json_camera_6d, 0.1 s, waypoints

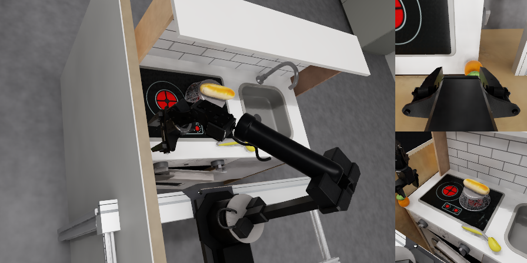R -93 10 726, -62 31 72, 15 95 -28, 55. Camera 697, 52 -34 -79
{"arm": {"position": [-0.093, 0.010, 0.726], "rotation": [0.768, 0.070, 0.636, 0.148, 0.947, -0.284], "gripper": 0.055}}

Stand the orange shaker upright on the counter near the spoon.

{"arm": {"position": [-0.105, 0.029, 0.712], "rotation": [0.701, 0.083, 0.709, 0.174, 0.943, -0.282], "gripper": 0.056}}
